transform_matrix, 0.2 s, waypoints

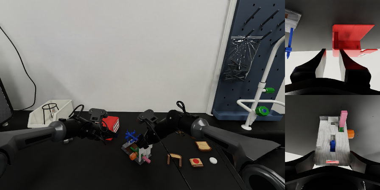R 474 -28 118, 45 47 -76, -73 69 -1, 74. L 530 169 103, 75 -15 -64, 19 98 -1, 23. Camera -1 -16 531, 92 0 -39, 0 -100 0
right matrix: -0.516 -0.726 0.454 0.474 -0.553 0.687 0.471 -0.028 -0.654 -0.008 -0.757 0.118; gripper: 0.074
left matrix: -0.632 0.189 0.751 0.530 0.118 0.982 -0.148 0.169 -0.766 -0.005 -0.643 0.103; gripper: 0.023

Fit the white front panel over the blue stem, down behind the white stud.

right matrix: -0.516 -0.730 0.448 0.473 -0.562 0.683 0.467 -0.028 -0.647 -0.011 -0.763 0.109; gripper: 0.033
left matrix: -0.632 0.188 0.752 0.530 0.116 0.982 -0.148 0.169 -0.767 -0.006 -0.642 0.103
